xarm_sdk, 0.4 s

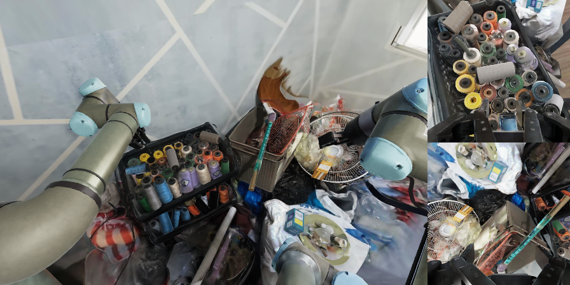R 370 -364 402, 45 1 -89, 0 100 1, 88. L 587 299 264, 1 -33 -94, -100 -3 0, 44. Camera -50 47 905, 69 -4 -72, -10 -99 -3
right.set_servo_cartesian([370.4, -364.3, 402.4, 179.1, 26.9, 179.7])
right.set_gripper_position(850)
left.set_servo_cartesian([586.7, 298.8, 263.8, 180.0, -19.5, -88.4])
left.set_gripper_position(424)

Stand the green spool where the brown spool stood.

left.set_servo_cartesian([614.1, 91.8, 190.2, 177.9, -6.7, -95.8])
left.set_gripper_position(428)
